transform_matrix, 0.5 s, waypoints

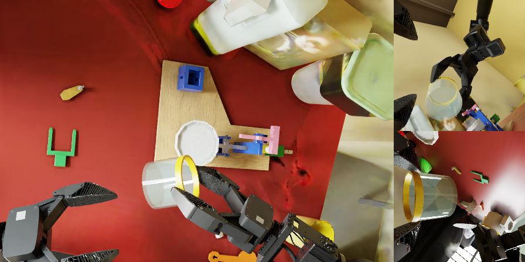R 371 95 202, 28 90 -35, -48 44 76, 81. L 283 174 229, 44 -83 34, 76 14 -64, 88. Camera 366 336 868, 12 -35 -93, 28 -89 37
right matrix: -0.833 -0.478 0.279 0.371 0.046 0.443 0.895 0.095 -0.551 0.759 -0.347 0.202; gripper: 0.081
left matrix: -0.485 0.756 0.440 0.283 -0.541 0.136 -0.830 0.174 -0.687 -0.640 0.343 0.229; gripper: 0.088

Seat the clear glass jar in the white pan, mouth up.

right matrix: -0.663 -0.605 0.440 0.424 -0.282 0.747 0.602 0.066 -0.693 0.276 -0.666 0.184; gripper: 0.040
left matrix: -0.484 0.757 0.439 0.283 -0.540 0.136 -0.830 0.174 -0.688 -0.639 0.343 0.230; gripper: 0.089
